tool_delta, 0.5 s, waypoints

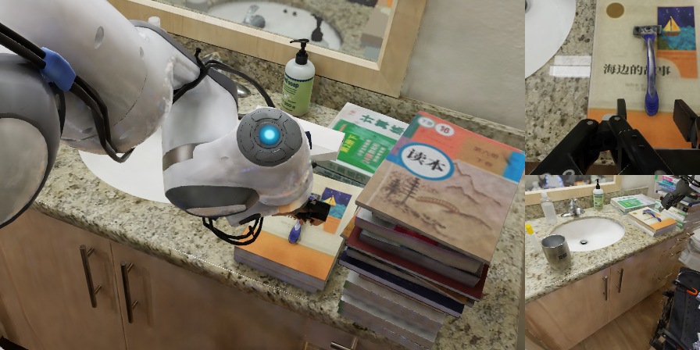R 98 689 648, 18 85 49, 93 2 -37, 49. Camera 813, 6 68 73, 100 -8 0

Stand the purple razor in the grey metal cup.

R489509559498501497501
